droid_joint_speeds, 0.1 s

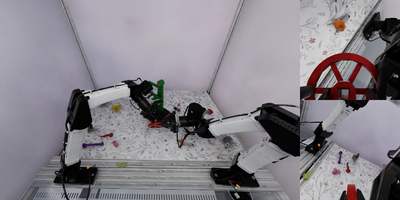R joints 50 88 34 50 -46 -30, 173 -25 223, -6 100 -4, 88 7 47, 12. L joints -46 121 110 -63 47 -19, 224 -22 194, -40 -65 -65, -39 -52 76, 43. Camera -176 4 666, 77 2 -64, 1 -100 -2

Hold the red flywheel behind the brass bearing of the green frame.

[0.00, 0.00, 0.01, -0.02, 0.00, 0.01, 1.00, 0.08, 0.04, 0.18, -0.27, 0.02, 0.11, 0.54]
